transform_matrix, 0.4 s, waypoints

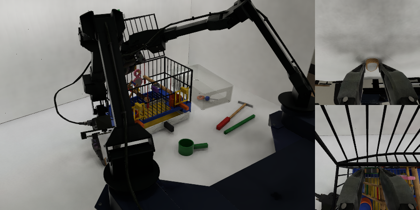R 507 67 162, 63 1 -78, 4 -100 1, 29. L 260 235 13, -56 14 -82, -25 -97 0, 29. Camera -485 553 668, 72 -48 -50, -56 -83 0
right matrix: 0.775 0.036 0.631 0.507 0.037 -0.999 0.012 0.067 0.631 0.014 -0.776 0.162; gripper: 0.029
left matrix: 0.791 -0.252 -0.558 0.260 -0.208 -0.968 0.141 0.235 -0.575 0.004 -0.818 0.013; gripper: 0.029

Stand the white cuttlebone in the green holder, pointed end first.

right matrix: 0.772 0.036 0.634 0.505 0.029 -0.999 0.021 0.068 0.635 0.002 -0.773 0.200; gripper: 0.000
left matrix: 0.825 -0.247 -0.508 0.267 -0.219 -0.969 0.115 0.230 -0.521 0.017 -0.854 0.058; gripper: 0.000
